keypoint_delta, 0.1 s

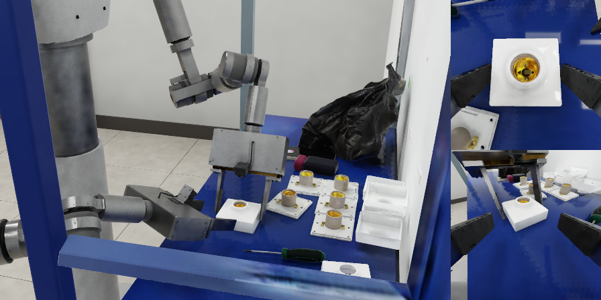R -25 555 908, 68 42 60, 66 -1 -75, 94. L 32 582 970, -16 86 -48, -95 1 32, 94. Camera 604, 0 41 91, 100 0 0

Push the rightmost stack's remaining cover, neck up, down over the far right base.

R500500500497500503503500497 L500497500500499498501498499
